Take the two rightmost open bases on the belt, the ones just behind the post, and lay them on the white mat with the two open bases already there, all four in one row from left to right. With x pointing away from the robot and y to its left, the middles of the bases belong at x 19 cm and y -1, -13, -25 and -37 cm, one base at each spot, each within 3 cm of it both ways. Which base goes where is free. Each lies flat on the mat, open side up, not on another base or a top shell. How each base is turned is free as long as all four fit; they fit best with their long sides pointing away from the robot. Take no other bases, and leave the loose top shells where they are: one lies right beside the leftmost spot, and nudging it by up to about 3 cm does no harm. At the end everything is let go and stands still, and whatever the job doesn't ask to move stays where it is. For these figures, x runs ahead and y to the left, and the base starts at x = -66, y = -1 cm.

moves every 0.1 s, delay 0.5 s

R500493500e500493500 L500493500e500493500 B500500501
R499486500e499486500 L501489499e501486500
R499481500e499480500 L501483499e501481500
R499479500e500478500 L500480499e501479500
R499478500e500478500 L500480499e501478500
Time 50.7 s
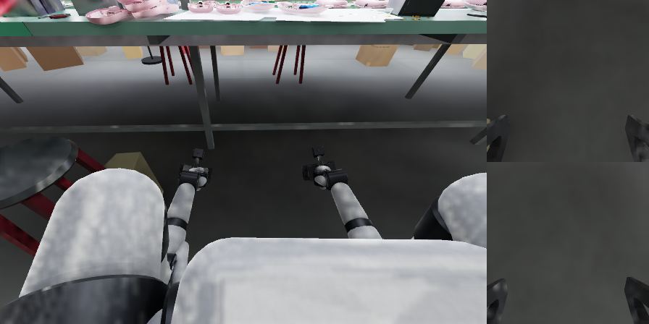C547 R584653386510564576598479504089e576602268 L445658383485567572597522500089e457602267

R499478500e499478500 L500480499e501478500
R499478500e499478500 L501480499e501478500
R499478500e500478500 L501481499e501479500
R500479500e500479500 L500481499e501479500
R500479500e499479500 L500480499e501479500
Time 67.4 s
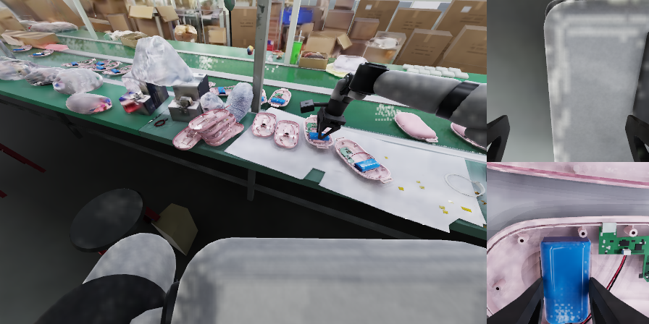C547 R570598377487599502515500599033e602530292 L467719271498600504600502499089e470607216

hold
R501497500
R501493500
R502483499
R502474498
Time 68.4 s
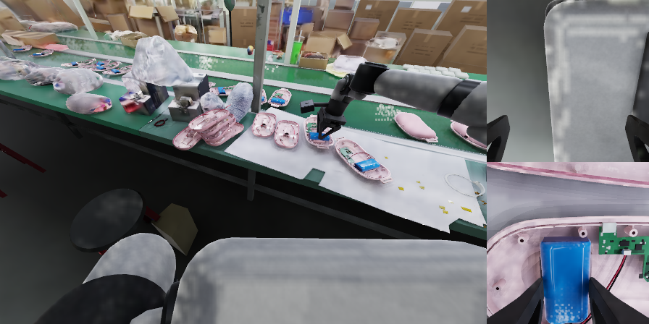C547 R570597377488599501515500599033e603529291 L467719271498600504600502499089e470607216

R556487465501505500490
R555492464501505500490
R555492465501505500490
R555494464501505500490
R554493465501505501490
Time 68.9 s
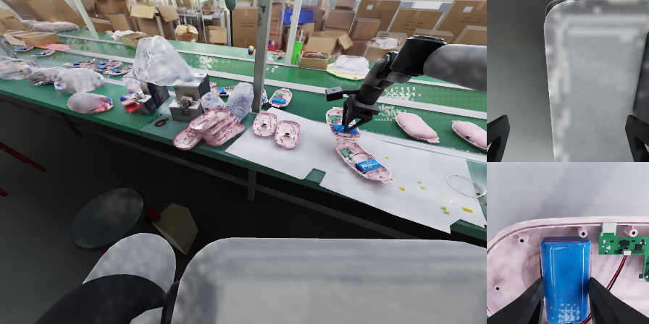C547 R586583367488599502520501598033e610519279 L467719271498600504600502499089e470607216

R553494465501505501490
R554495466501506500490
R551504468501506500490
R544511472501505500490
R529520481501503501490
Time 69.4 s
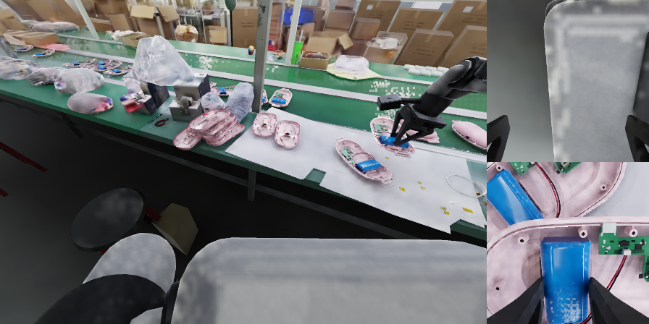C547 R615582349489599503529501596033e617511260 L467719271498600504600502499089e470607216

R519525488
R508522496
R502519499501501501490
R497512503
R497506505
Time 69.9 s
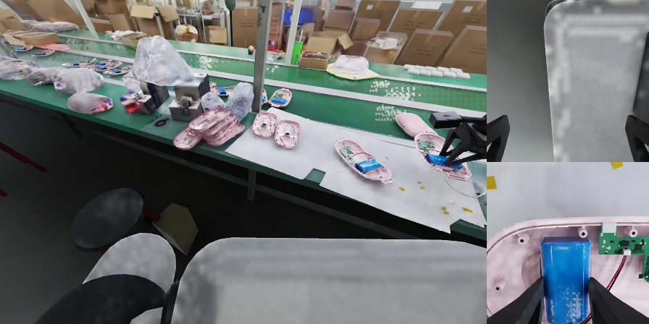C547 R641587331490599504537501593033e617508249 L467719271498600504600502499089e470607216

R498500505
R498499506
R497498505
R497498505
R497498505
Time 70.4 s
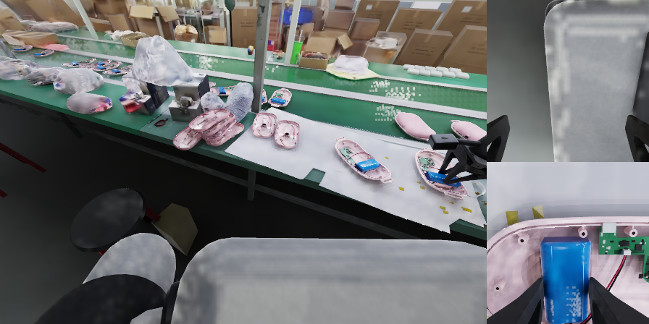C547 R644598329489599503538501592033e618510250 L467719271498600504600502499089e470607216

R497498504
R497498504
R498498503
R498498502
R498498502
R498499501
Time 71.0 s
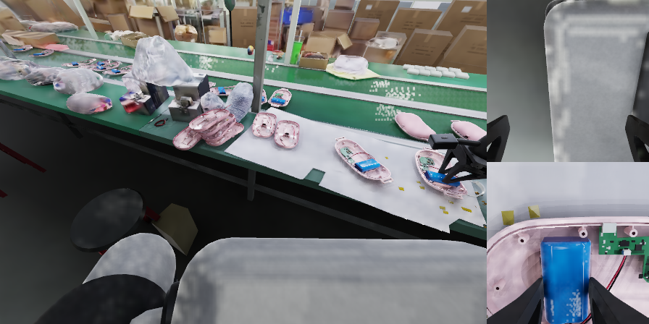C547 R645598329489599504538501592033e618510251 L467719271498600504600502499089e470607216

R498499501
R498499501
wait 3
R499500500500500500514
R499500499500500500513
R501499499500500500511
R502499497
R502499497
R502499498
R502494498
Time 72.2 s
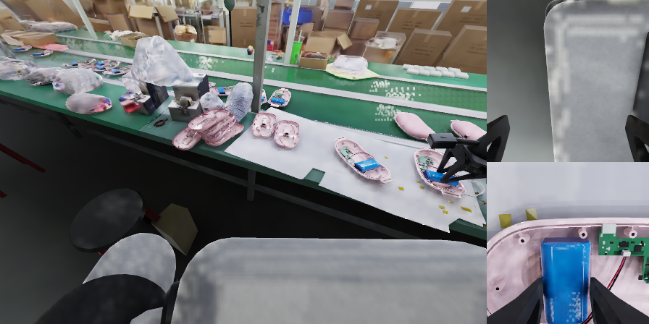C547 R644598330489599505538500592039e618510251 L467719271498600504600502499089e470607216

R501489499
R497476500500498501500
R493465502501497501500
R478461507502491504500
R464460513504485508500
R448473515504478512500
R440485515503475513500
